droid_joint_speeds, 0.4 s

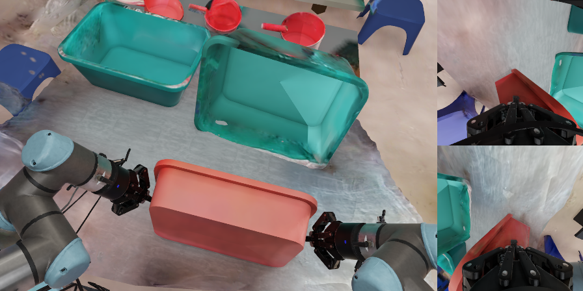R joints 50 -130 140 -89 -61 -153, 298 -222 183, 18 47 -86, -91 -26 -33, 0. L joints 55 -127 149 -139 -105 71, 293 184 186, 21 -47 -85, 90 -24 36, 0. Camera -6 1 956, 55 6 -84, 24 -97 9

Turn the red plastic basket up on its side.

[0.01, -0.01, 0.00, 0.02, -0.03, 0.02, 1.00, -0.01, -0.02, 0.00, 0.04, -0.01, -0.02, 1.00]
